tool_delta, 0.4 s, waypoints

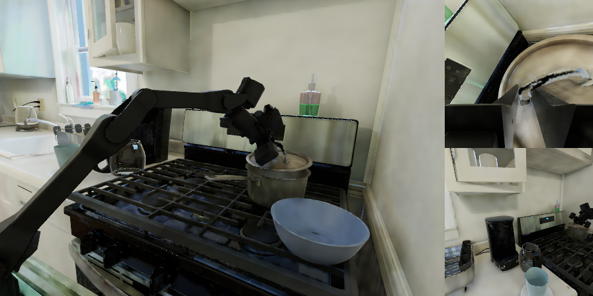R 165 131 653, 71 55 44, 9 54 -83, 13. Camera 319, 1 21 98, 100 -4 0

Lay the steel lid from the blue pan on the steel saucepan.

R494505506498498500487
